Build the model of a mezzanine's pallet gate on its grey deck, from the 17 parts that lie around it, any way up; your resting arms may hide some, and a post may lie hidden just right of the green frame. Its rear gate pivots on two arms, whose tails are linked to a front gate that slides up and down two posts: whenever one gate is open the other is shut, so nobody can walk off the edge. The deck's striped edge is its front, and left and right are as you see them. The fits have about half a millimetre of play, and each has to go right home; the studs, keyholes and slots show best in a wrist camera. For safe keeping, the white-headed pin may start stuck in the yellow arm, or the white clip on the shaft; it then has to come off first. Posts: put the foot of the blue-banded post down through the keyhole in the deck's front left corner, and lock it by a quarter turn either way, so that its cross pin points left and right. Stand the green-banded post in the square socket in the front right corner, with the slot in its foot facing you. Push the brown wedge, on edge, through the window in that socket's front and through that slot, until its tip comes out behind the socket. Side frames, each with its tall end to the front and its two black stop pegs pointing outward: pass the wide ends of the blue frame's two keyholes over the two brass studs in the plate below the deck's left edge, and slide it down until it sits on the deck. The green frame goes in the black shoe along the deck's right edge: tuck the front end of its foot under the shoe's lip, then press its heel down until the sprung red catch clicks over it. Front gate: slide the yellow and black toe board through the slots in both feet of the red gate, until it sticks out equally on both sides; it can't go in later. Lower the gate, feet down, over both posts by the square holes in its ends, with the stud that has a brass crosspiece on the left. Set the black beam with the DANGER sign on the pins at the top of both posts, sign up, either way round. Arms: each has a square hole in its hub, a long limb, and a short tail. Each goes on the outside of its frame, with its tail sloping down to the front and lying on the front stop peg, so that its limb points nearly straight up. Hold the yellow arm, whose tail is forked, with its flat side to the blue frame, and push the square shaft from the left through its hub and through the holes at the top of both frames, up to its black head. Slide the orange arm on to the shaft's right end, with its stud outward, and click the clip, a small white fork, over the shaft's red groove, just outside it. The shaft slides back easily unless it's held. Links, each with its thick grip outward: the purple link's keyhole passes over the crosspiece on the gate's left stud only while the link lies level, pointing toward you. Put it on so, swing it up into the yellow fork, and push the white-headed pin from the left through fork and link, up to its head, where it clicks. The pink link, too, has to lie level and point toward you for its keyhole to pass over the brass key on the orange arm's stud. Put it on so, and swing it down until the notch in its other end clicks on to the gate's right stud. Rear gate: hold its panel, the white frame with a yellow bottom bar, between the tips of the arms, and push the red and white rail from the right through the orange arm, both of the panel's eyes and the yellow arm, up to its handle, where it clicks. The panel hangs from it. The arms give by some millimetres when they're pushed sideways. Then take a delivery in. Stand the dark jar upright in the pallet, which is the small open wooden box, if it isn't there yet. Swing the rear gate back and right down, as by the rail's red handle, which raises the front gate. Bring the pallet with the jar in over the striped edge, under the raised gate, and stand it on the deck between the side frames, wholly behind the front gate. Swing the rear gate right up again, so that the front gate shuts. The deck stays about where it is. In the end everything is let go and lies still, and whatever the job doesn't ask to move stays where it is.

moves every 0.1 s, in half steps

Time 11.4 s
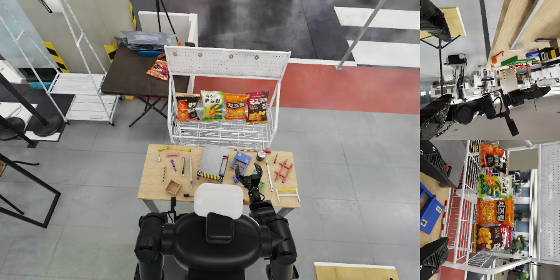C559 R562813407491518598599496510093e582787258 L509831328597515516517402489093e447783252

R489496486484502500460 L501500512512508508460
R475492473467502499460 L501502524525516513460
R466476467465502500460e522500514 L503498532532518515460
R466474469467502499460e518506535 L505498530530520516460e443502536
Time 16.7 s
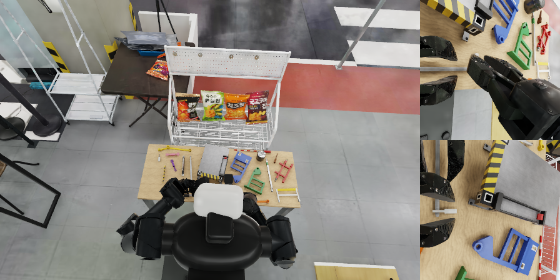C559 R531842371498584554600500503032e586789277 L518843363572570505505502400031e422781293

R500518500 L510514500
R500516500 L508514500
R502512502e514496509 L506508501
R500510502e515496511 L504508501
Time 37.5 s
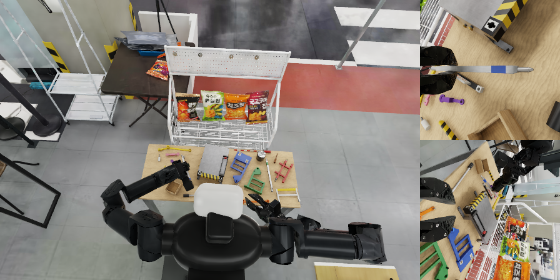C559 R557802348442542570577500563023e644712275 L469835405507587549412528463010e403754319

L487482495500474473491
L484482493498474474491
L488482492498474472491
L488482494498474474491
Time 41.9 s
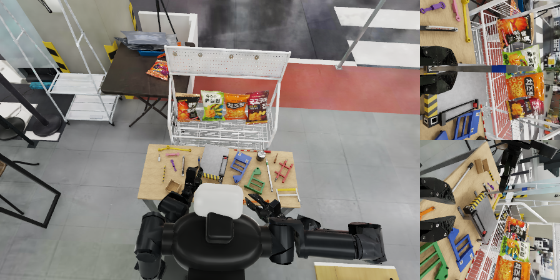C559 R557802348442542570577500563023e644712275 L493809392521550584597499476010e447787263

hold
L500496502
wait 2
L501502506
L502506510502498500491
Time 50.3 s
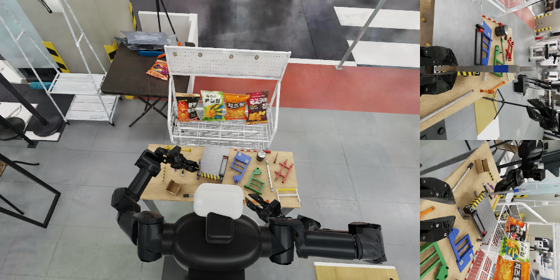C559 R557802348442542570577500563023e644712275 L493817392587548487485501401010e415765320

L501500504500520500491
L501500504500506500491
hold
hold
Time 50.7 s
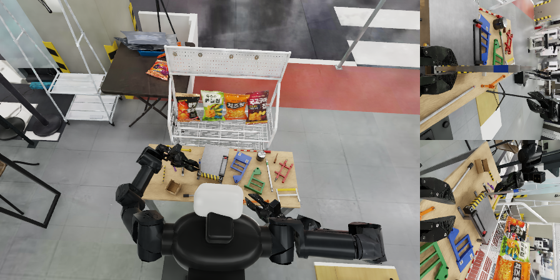C559 R557802348442542570577500563023e644712275 L493818392585548479476500403010e420764325

hold
R513508528493504497509 L500502500502500502515
R525516554487508495509 L500500500500500502515
R526508570488508492507 L500500500500500500513
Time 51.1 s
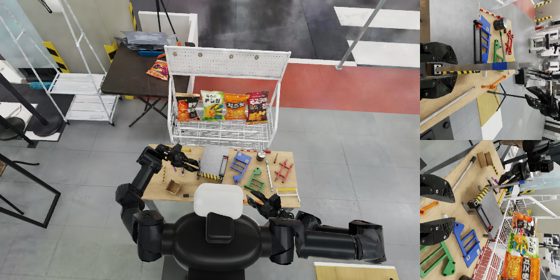C559 R561806354446549569580504560030e644712275 L493818392585549480477501403020e419764325

R512498544495504495500 L500500498500500500506
R515500546493504495500
R527514553482510494500
R531510571484510491500
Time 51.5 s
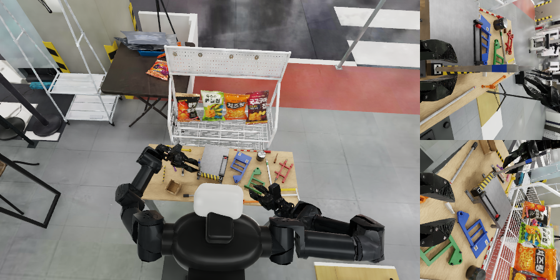C559 R565808361452557567583506555031e644712276 L493817392585549480477501403024e419764325

R528508569484508491500 L490496502
R533510571484510491500 L482492504
R529508565486510493500 L479488505500500498500
R533510564484510491500 L465478510
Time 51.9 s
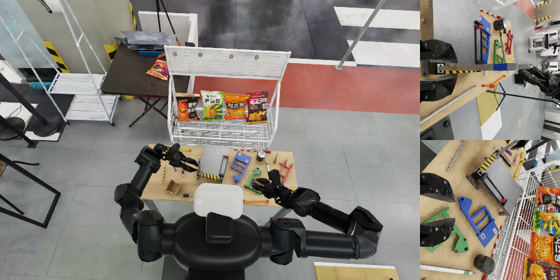C559 R572813374461571559588509547031e644717282 L490816392585548479476500403024e418763325

R539516565479512490500 L452472513
R531506556486510491500 L456474514
R532508552484512491500 L455480494502486498500
R536516549477514491500 L447482473501476496500
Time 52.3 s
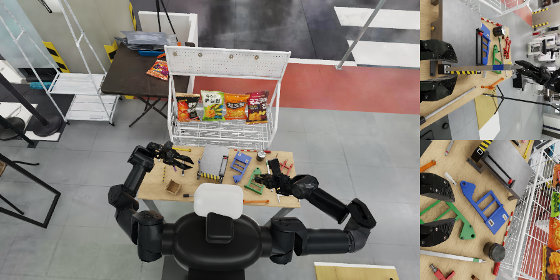C559 R579818383471582549592510537031e642724291 L481811393587547486483502401024e412761321

R531508546486510493500 L447494467498480498500
R530508542486510493500 L451494466498480498500
R539520534477514491500 L449486466500474498500
R528510535482510494500 L450492468500478500500
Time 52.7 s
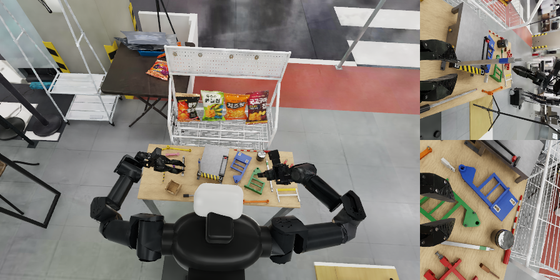C559 R586821389479590539595510529031e638731301 L470808388589546501501501400024e398757306

R532510532484510493500 L451492466500480498500
R536518525477514491500e468534557 L446488463499474496500
R528514522482512492500e472530547 L452494468498480498500
R527514518482512494500 L455494465498480498500
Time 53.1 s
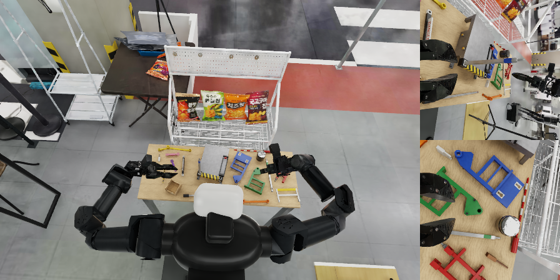C559 R592825392488596527598507520031e633736311 L461806382588544516517501402024e388748293

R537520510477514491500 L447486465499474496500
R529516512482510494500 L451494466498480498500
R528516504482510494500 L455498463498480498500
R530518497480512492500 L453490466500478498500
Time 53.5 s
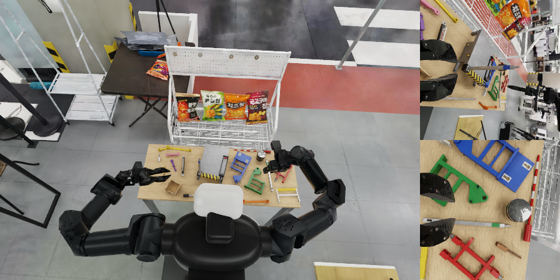C559 R599829393494599513599504511031e627738320 L451802378585541532535502406024e382734285

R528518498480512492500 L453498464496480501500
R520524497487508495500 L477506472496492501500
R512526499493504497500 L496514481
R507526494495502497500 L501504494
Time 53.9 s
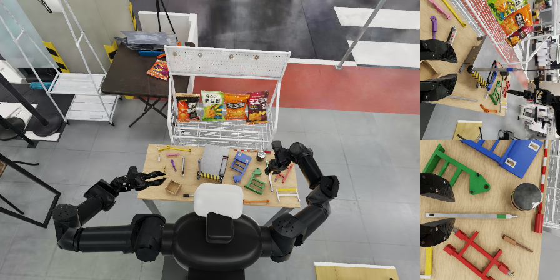C559 R603834392498600505600502506031e622739326 L447802374583542537540500408024e379722287

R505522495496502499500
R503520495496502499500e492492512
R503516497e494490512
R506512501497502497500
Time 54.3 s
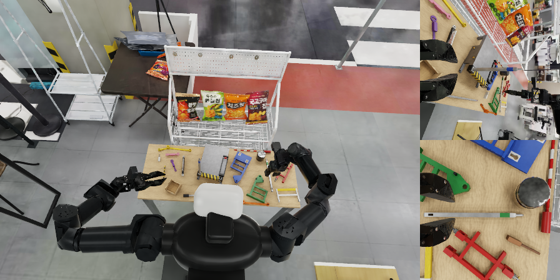C559 R603838391499600502600501504031e621739327 L447802373583542536540500408024e379722286

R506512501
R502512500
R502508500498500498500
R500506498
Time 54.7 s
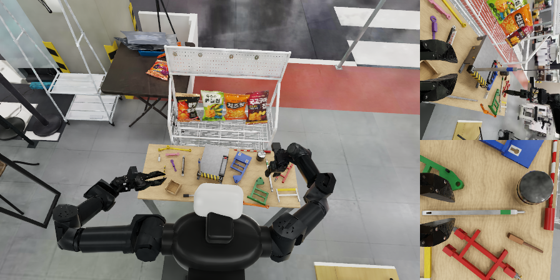C559 R604839391500600501600500503031e620739328 L447802374583542537540500408024e379722286

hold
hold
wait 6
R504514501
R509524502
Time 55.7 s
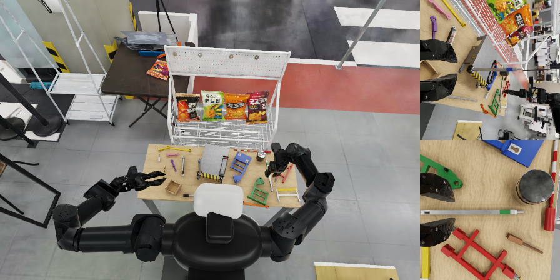C559 R604840391500600501600500504031e619739329 L447802374583542536540500408024e379722286

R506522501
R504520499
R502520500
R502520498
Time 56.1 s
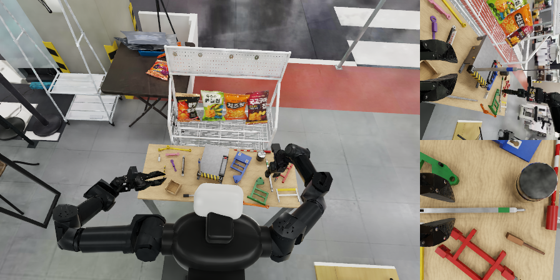C559 R605844392500600501600500504031e617740330 L447802374583542536540500408024e379722286

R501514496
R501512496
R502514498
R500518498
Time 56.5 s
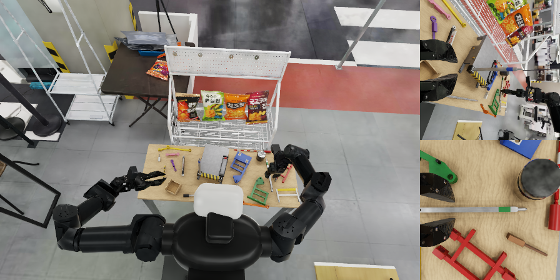C559 R606847392500600501600500504031e617741330 L447802374583542536540500408024e379722286

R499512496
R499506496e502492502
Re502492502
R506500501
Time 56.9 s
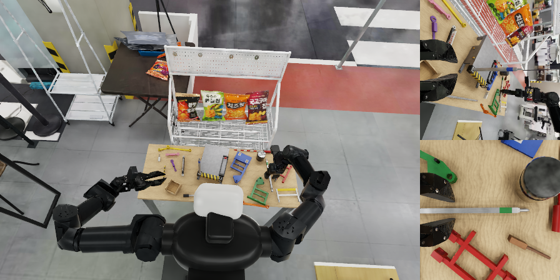C559 R605848391500600500600500504031e616741331 L447802374583542536540500408024e379722286

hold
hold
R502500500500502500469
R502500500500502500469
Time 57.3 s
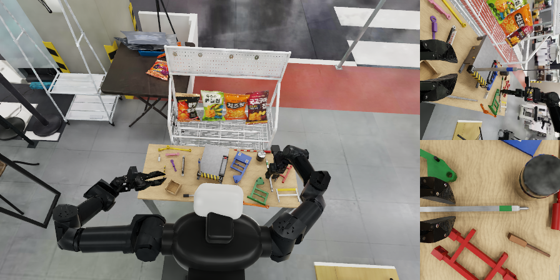C559 R606848391501600500600499504024e617741331 L447802374583542536540500408024e379722286

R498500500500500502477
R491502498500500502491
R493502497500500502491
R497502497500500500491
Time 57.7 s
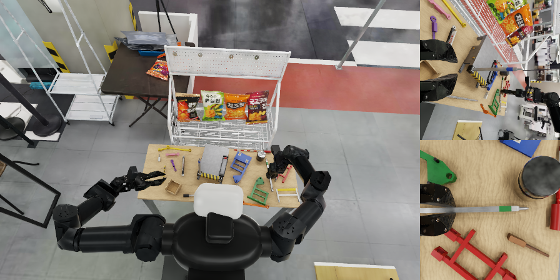C559 R606848392500600501600500503010e617741331 L447802374583542536540500408024e379722286

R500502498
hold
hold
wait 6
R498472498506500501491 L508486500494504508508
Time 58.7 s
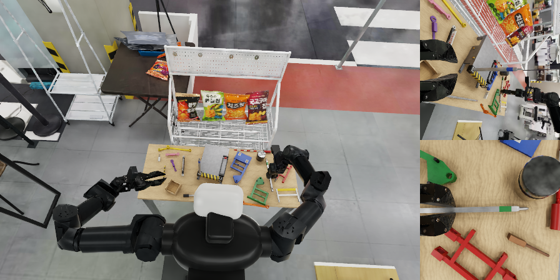C559 R605847391500600502600500503010e618740329 L447802374583543536540500408025e379720288

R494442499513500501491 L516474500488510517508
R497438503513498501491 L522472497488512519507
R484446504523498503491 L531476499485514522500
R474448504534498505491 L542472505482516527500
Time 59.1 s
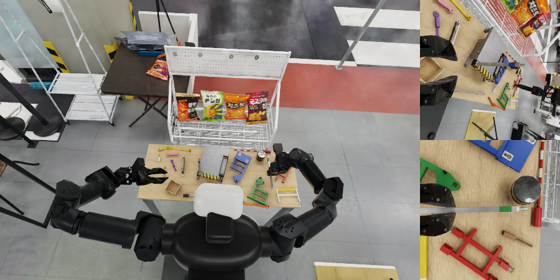C559 R604836392499599516600501503010e628737319 L451797374578558524533495406032e383700301

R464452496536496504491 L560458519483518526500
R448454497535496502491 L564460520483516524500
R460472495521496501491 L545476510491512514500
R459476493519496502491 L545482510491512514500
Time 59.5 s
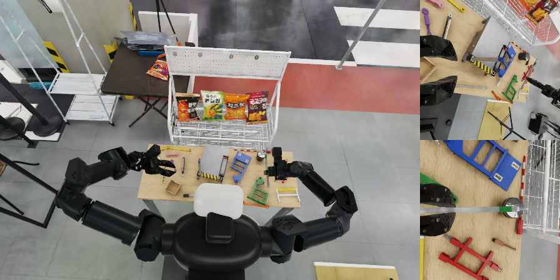C559 R596828392497593536600501504010e636733306 L461791378570571511525490404032e392686313

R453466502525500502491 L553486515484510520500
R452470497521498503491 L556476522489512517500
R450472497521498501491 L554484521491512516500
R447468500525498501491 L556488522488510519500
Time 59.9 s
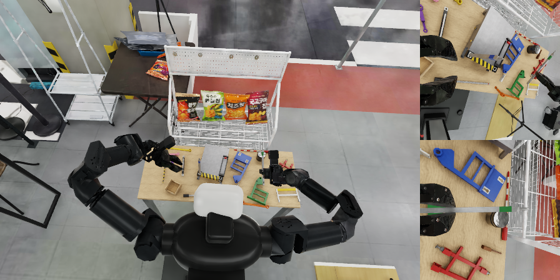C559 R587821394496585552600502504010e638732301 L472787382560580499520484403032e405677325

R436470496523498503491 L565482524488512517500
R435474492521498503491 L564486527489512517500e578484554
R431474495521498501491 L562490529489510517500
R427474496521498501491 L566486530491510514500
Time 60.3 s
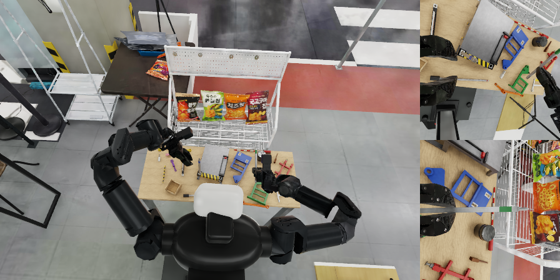C559 R575815395496575566600501505010e638735299 L485784387550586488515478404032e422673336

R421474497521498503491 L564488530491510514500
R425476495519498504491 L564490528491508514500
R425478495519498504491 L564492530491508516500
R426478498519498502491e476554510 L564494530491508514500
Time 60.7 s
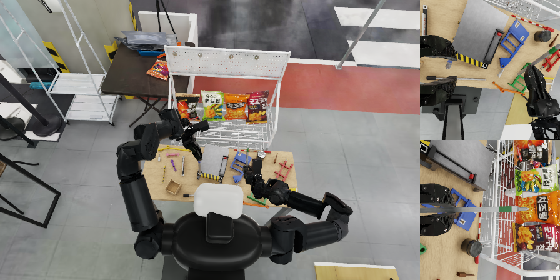C559 R563810395495565576600502506010e636741302 L496781392541589480512473404032e439674343

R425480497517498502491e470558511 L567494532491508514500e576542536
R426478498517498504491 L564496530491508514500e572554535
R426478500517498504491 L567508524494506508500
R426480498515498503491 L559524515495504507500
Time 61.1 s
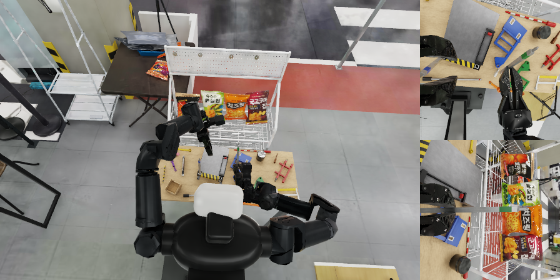C559 R546804395493552585600502507010e628753305 L510781399531591472509468406032e456684350

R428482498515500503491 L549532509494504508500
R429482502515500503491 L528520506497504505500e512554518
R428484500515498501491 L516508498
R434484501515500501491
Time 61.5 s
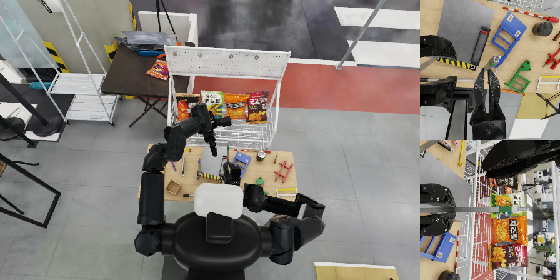C559 R533800396492543590600502508010e620761309 L516784399528591470508466406032e461692353

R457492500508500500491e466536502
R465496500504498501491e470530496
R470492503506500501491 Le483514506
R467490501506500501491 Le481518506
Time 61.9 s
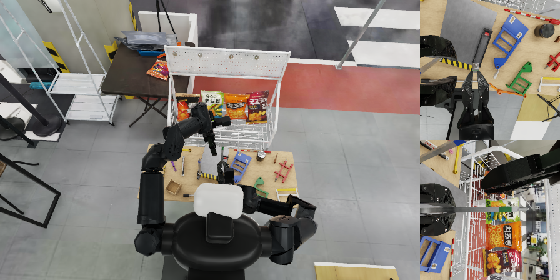C559 R524798396491537592600503508010e612768310 L514784400527592470509467406032e460693353

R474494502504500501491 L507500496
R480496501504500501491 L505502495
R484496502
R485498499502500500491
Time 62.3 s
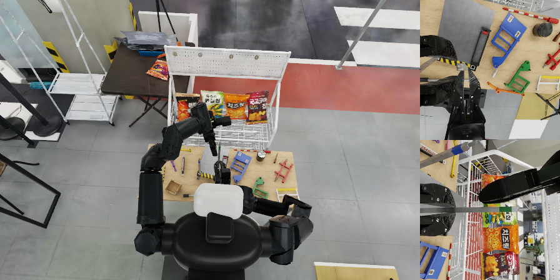C559 R521797396491535593600503508010e609770311 L515784400528591470508466406032e459694354

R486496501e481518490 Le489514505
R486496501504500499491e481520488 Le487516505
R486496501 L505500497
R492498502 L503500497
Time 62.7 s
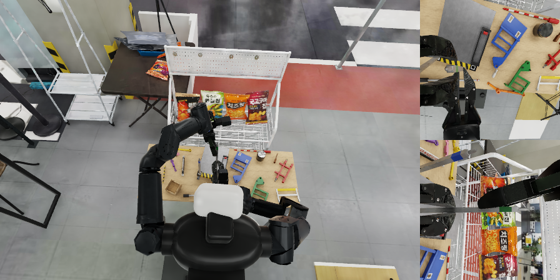C559 R517797396491534594600503509010e606773310 L515784400528591470508467406032e457696354

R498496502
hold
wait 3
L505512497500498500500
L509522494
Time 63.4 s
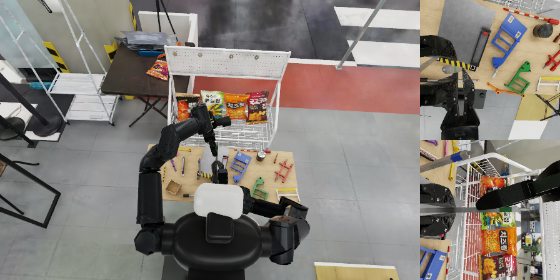C559 R517797396491533594600502508010e606773310 L516785400528591470509467406032e457697354

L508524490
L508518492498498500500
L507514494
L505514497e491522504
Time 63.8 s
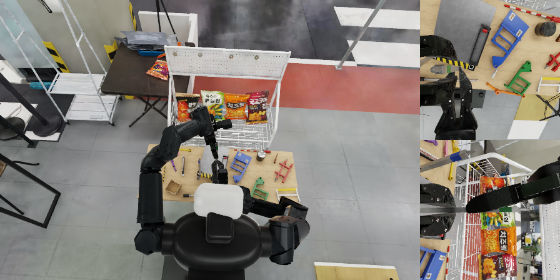C559 R517797396491533594600502508010e606773310 L517789398528591469510466407032e458698355

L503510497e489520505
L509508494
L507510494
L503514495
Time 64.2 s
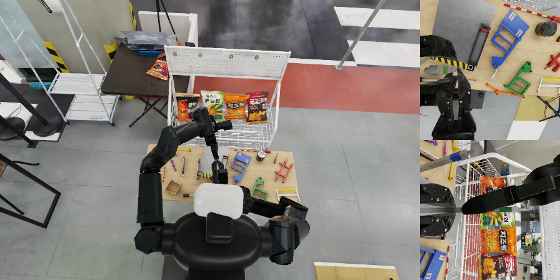C559 R517797396491533594600502508010e606773310 L518791398528591470510466407032e457702355

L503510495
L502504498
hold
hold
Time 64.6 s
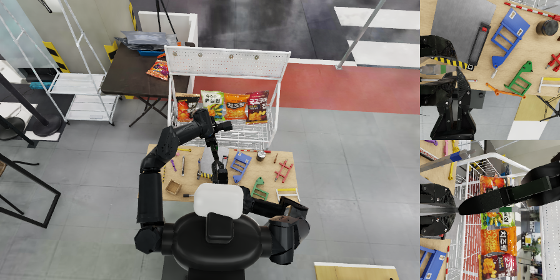C559 R517797396491533594600502508010e606773310 L518792397528591470510466407032e457702356

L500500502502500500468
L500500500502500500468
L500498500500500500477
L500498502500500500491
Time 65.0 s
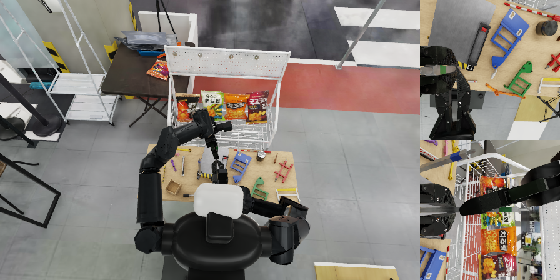C559 R517796396491533594600502508010e606773310 L518792397528591470510466406010e456702356

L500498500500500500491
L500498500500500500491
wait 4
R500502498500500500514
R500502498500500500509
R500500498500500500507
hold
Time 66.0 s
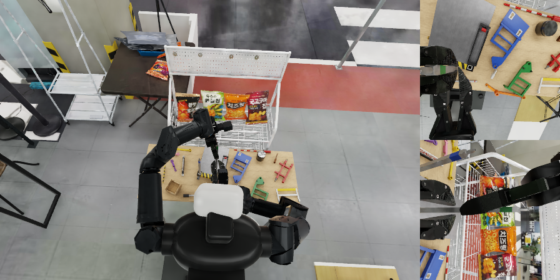C559 R517796397491533594600502508018e606773310 L518792397528591470510466406010e456702355

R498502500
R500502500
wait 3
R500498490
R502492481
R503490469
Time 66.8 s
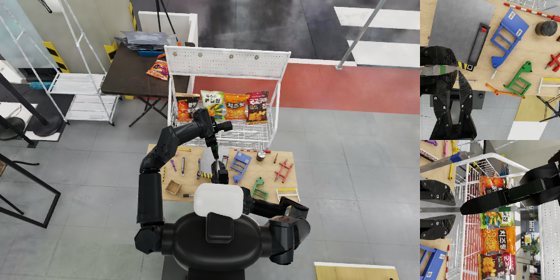C559 R518795395492533594600503508018e606773310 L518792397528591470510466406010e456702355

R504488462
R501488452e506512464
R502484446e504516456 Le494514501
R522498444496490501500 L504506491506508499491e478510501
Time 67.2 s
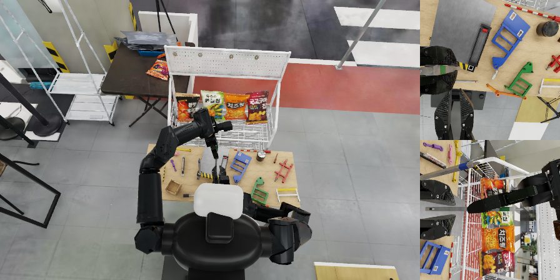C559 R518792386491533594600502508018e608774304 L517792398527592471510467406010e456703356

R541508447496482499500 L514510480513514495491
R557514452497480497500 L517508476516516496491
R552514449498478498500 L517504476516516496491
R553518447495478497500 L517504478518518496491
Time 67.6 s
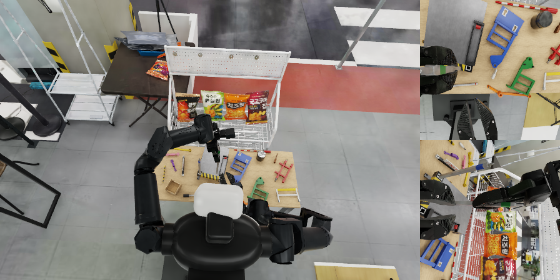C559 R528794377478534591597502523018e625762295 L520794393526594477500476403010e450702355

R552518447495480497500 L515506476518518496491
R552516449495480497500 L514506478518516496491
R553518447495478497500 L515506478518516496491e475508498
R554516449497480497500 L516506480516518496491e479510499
